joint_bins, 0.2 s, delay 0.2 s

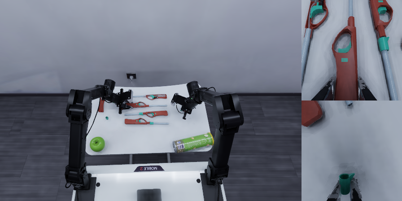R joints 8 115 68 -31 -12 -57, 378 -220 38, 13 23 -97, 91 -42 2, 13. L joints -10 142 93 -30 44 77, 440 98 14, -1 -73 -69, -100 2 0, 30. Camera -96 -13 996, 50 -1 -87, -4 -100 -1

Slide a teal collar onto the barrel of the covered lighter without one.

132 137 141 122 128 120 0 128 128 128 128 128 128 45
